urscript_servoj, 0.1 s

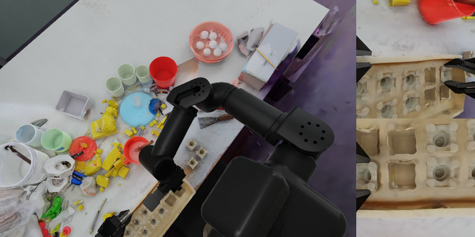R joints -78 -5 104 -101 -117 70 -46, 218 55 71, 0 3 -100, 100 -7 0, 38. L joints 23 60 1 -112 5 2 -69, 276 269 85, -5 -64 -77, -100 7 0, 10. Camera 185 52 1071, 18 -23 -96, -78 -62 0
servoj([-1.3569, -0.0813, 1.8221, -1.7623, -2.0433, 1.2236, -0.7991]) # right
rq_move(164) # right
servoj([0.3951, 1.0551, 0.0157, -1.9540, 0.0945, 0.0422, -1.2109]) # left
rq_move(232) # left

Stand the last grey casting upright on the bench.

servoj([-1.3666, -0.0874, 1.8194, -1.7718, -2.0716, 1.2188, -0.8180]) # right
rq_move(193) # right
rq_move(255) # left
